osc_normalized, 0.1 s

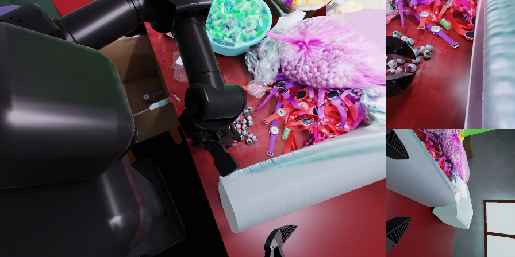R 367 -327 217, 93 27 -26, 27 -96 -2, 94. L 375 -15 49, 54 -10 -84, -84 -4 -54, 25. Camera 153 -173 751, 16 33 -93, 90 -44 0

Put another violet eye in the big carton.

[0.000, 0.000, 0.000, 0.000, 0.000, 0.000, -1.00, 0.035, -0.007, -0.042, -0.001, -0.004, 0.000, 0.46]
